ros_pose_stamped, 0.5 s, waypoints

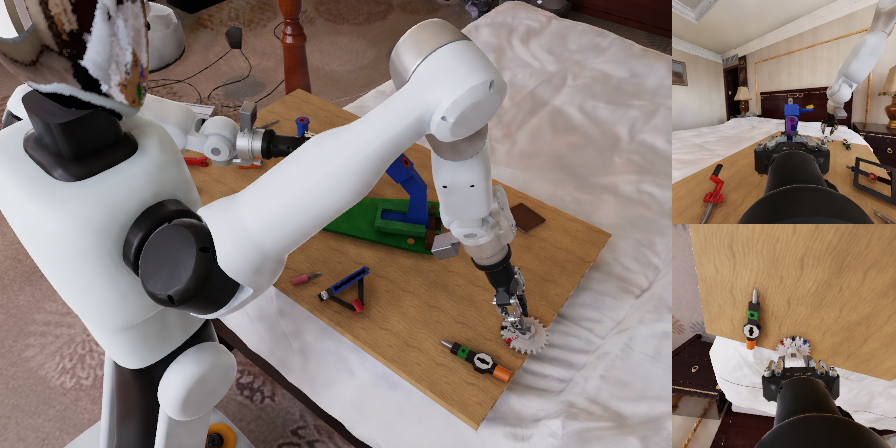R 501 -446 137, 22 -45 -86, 91 42 1, 43. L 516 23 280, 54 -84 -1, -84 -54 0, 8. Camera -198 -616 1003, 52 49 -70, 69 -72 0
right_pose: {position: {x: 0.5009, y: -0.4462, z: 0.1366}, orientation: {x: 0.518, y: 0.814, z: -0.138, w: 0.221}}
right_gripper: {position: 0.0432}
left_pose: {position: {x: 0.5157, y: 0.0227, z: 0.2802}, orientation: {x: 0.624, y: -0.340, z: 0.617, w: 0.338}}
left_gripper: {position: 0.0081}

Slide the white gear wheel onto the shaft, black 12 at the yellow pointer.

right_pose: {position: {x: 0.5041, y: -0.4533, z: 0.1205}, orientation: {x: 0.517, y: 0.815, z: -0.137, w: 0.221}}
right_gripper: {position: 0.0440}
left_pose: {position: {x: 0.5156, y: 0.0228, z: 0.2804}, orientation: {x: 0.624, y: -0.340, z: 0.617, w: 0.338}}
left_gripper: {position: 0.0000}
